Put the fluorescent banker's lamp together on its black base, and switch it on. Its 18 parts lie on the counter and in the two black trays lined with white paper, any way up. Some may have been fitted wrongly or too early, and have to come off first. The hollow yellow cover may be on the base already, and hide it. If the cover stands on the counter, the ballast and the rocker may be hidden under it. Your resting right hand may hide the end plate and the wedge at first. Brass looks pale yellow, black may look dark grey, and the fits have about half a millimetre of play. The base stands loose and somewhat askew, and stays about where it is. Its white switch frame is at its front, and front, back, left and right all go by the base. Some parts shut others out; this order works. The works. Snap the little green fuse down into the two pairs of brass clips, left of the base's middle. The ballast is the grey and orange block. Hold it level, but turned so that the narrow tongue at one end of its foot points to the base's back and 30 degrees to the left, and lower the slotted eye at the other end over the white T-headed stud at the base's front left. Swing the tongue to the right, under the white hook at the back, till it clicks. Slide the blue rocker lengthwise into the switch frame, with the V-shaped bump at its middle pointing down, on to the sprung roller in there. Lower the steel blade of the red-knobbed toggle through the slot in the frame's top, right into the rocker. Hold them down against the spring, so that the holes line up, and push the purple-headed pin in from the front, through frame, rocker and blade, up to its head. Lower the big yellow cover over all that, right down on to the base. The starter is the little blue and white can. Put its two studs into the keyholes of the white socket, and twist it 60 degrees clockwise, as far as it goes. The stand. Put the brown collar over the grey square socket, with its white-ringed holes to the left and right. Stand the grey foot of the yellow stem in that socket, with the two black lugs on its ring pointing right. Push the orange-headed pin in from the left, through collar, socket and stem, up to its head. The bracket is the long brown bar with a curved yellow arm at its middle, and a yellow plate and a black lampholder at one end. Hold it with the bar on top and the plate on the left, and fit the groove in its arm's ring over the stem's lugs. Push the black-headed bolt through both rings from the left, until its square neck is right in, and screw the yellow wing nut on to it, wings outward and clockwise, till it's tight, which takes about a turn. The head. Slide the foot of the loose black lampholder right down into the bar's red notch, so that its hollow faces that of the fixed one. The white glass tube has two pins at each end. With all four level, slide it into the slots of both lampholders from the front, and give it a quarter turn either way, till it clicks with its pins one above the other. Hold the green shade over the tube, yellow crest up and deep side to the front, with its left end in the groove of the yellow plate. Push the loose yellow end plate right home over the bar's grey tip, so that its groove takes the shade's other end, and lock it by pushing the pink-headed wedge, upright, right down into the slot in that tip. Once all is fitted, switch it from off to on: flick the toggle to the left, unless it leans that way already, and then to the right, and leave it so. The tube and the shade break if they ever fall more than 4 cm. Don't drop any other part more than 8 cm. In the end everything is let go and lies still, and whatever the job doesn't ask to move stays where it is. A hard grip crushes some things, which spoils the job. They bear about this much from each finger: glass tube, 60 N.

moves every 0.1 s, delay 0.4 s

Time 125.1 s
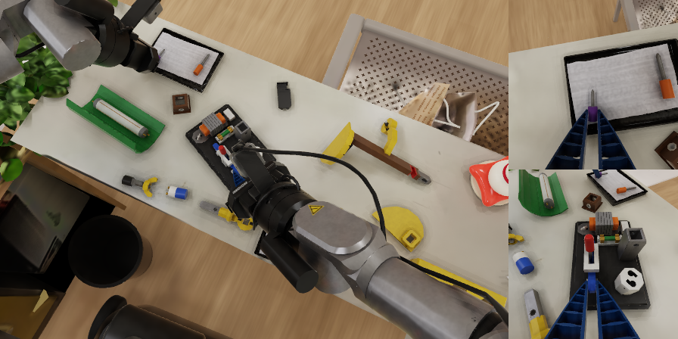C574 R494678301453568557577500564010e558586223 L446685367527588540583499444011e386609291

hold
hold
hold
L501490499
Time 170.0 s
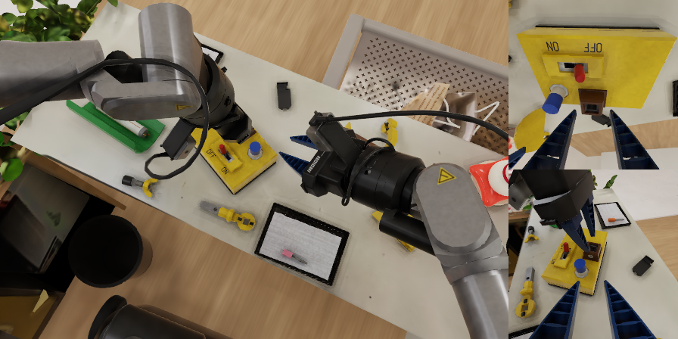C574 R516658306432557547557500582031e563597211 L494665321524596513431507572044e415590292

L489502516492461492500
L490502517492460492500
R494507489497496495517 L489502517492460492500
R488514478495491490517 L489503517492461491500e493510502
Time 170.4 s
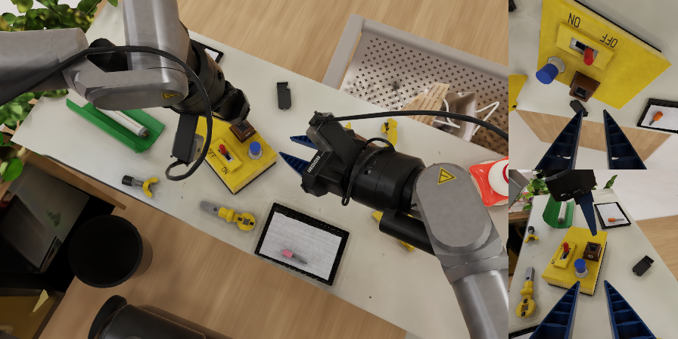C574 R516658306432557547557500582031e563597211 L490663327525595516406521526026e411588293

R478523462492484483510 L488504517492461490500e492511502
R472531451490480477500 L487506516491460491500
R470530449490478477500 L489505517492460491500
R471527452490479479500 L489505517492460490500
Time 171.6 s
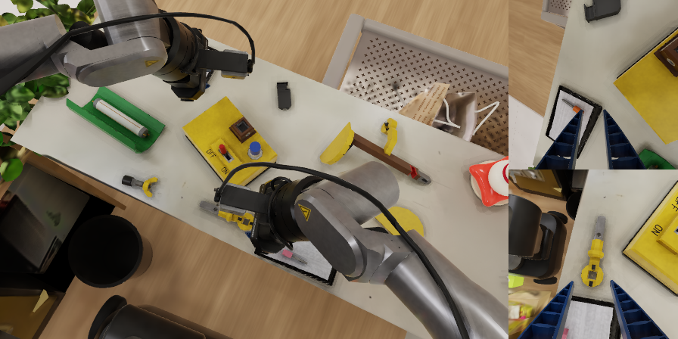C574 R501677276458590506517502598047e561589219 L477668348524592531512529405026e406595294

L490513515494464489500
L491514512495468490500
L494511508496477493500
L496508505497485495500
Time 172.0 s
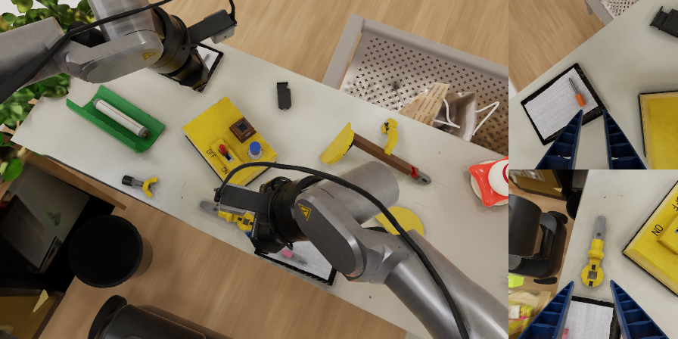C574 R501678276458590506517502598047e561589219 L472672354521591535567513427026e406600293

L499504503498493498500
L499502501
hold
hold
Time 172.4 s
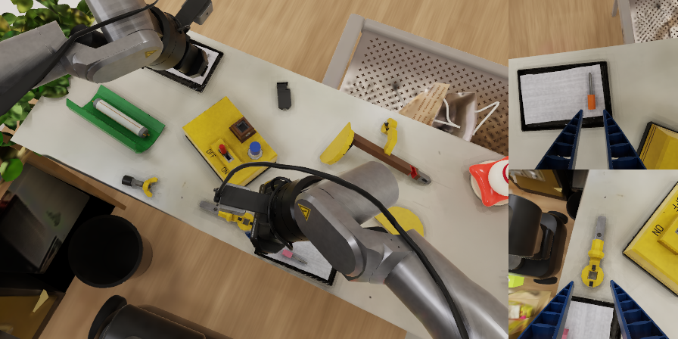C574 R501678276458590506517502598047e561589219 L470676358519591537589500455026e407602293

hold
hold
R497510501
R493519502
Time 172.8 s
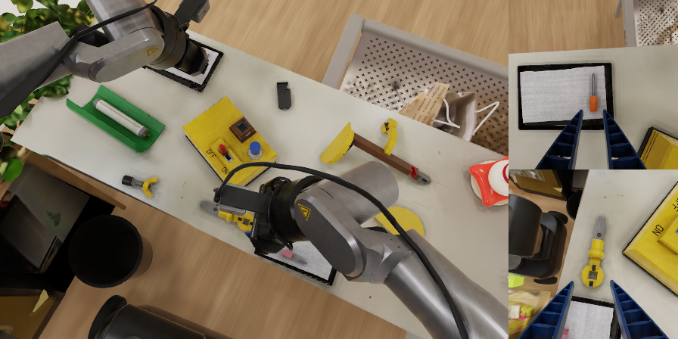C574 R501678276458590506517502598047e560590220 L469676359518591537590500456026e408603292

R492522500
R494519499
R497511499
R499504499
R500500500500500499460
R500500500500500499460
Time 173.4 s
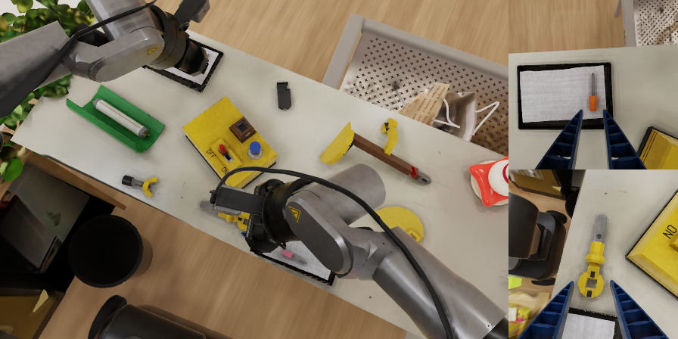C574 R498685277458590506517502599047e559593222 L469676359518591537590500456026e408603292

R499500500501500500465
R500500500500500500466
R501500500500500500466
hold
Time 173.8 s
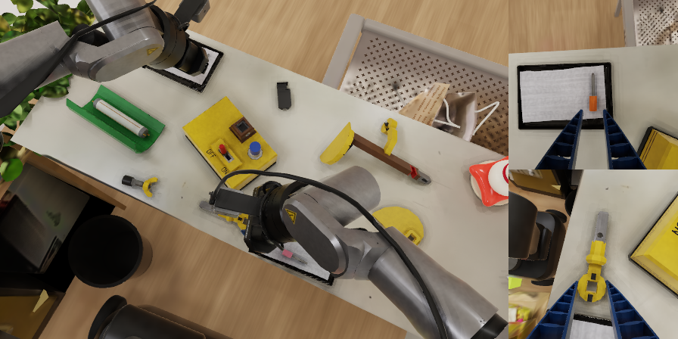C574 R498686277458591506517502598035e559594222 L469676359518591537590500456026e408603292

hold
hold
hold
hold
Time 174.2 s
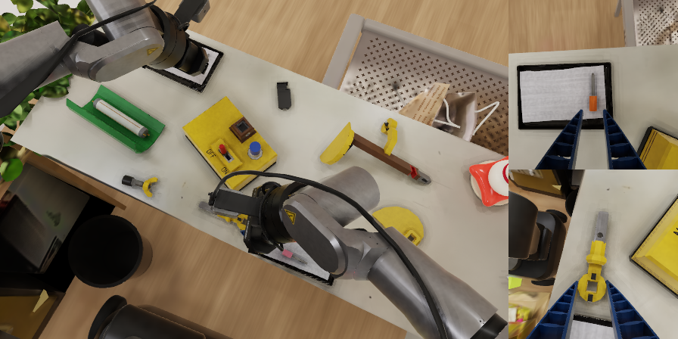C574 R498686277458591506517502599035e559593222 L469676359518591537590500456026e408603292

R500488501501499500490
R500476502502498500490
R499462512513487498490
R499456520522477496490
R498457525527472495490
R499462527528471493490
R499467526528471492490e505498489
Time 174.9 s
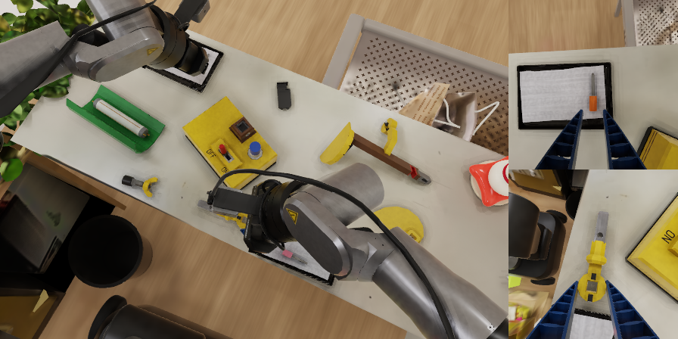C574 R498678278459591509509494599035e560590220 L469676359518591537590500456026e408603292

R498469526529471491490e504501489
R498473524528472489490
R498475524528473488490
R498477524527473486490
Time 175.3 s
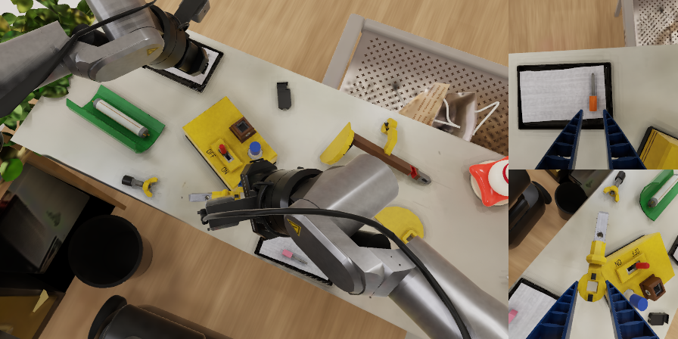C574 R498662289459587527465457583035e562585216 L469676359518591537590500456026e408603292

R499479524527473485490
R498481524527474484490
R500484525527475483490e501510498
R500487524527475482490e501513499
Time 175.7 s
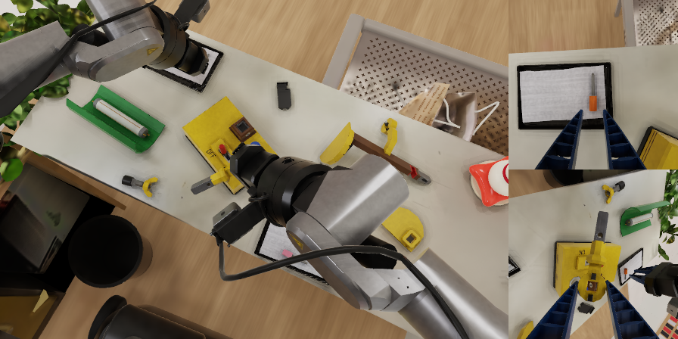C574 R497652299459579545429441539035e563585213 L469676359518591537590500456026e408603292

R498488524527477482490
R498491523527478481490
R498494523527477479490
R499501521524481480490
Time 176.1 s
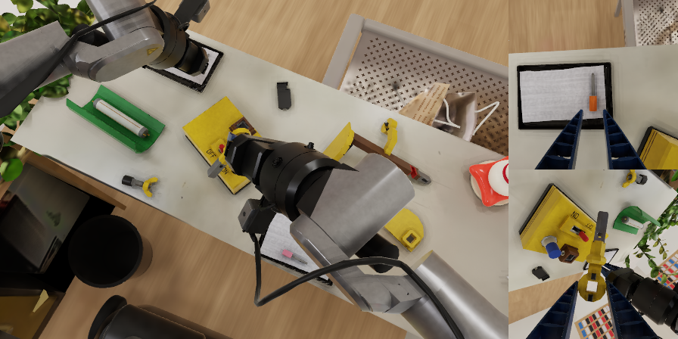C574 R496644309457568559411457484035e563587213 L469676359518591537590500456026e408603292

R499505519522484483490
R498508513515488488490
R500509508509493492490
R499504504504497496490e499508502
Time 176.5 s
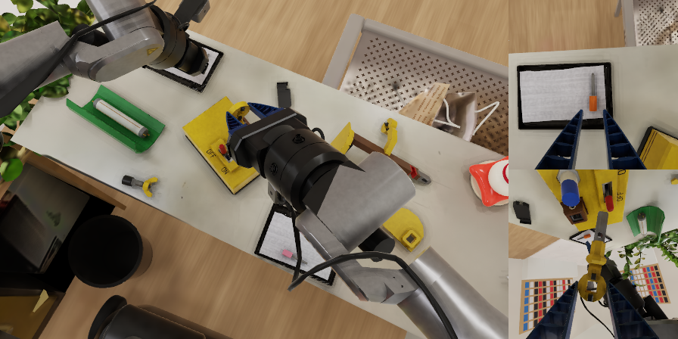C574 R495641319454555570416499446035e563590214 L469676359518591537590500456026e408603292

R500502501e500506500
hold
hold
hold
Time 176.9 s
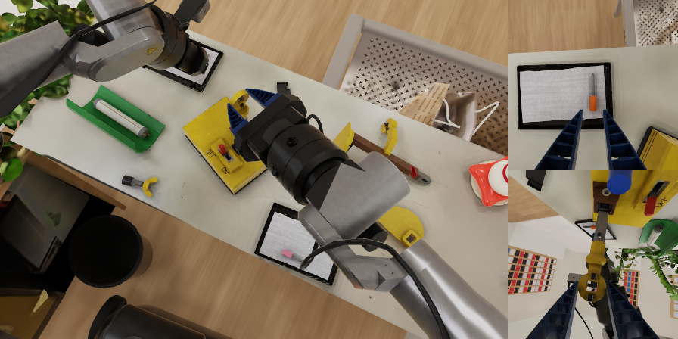C574 R495643323452550573424519437035e562593216 L469676359518591537590500456026e408603292

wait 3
R499505500
R499511500499500502490
R499511500
R500510500
R500505500
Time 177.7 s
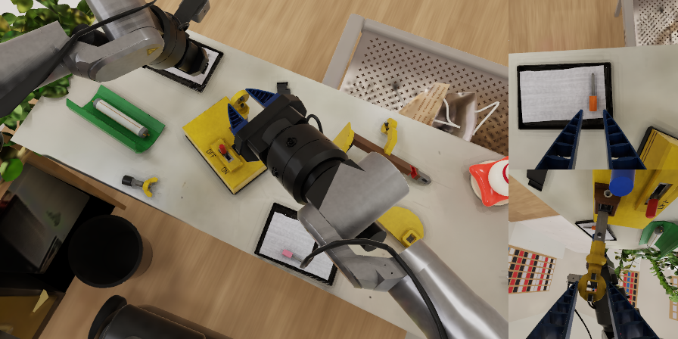C574 R495644323452549573424519437035e562595216 L469676359518591537590500456026e408603292

R500503499
hold
hold
hold
